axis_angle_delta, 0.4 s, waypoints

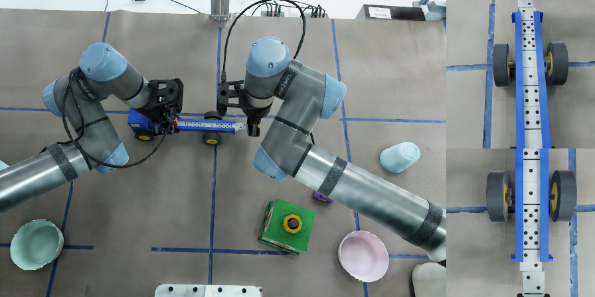R 545 -104 54, 0 0 -100, 100 -3 0, 21. L 549 115 42, 0 -34 -94, -100 1 -1, 33. Camera 195 -22 807, 35 0 -94, 2 -100 1

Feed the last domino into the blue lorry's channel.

right position: -0.2 0.8 0.1; rotation: 0.59 0.01 0.81 0.2; gripper: 0.0
left position: 0.0 0.0 0.0; rotation: 0.77 -0.28 0.57 0.1; gripper: 0.0
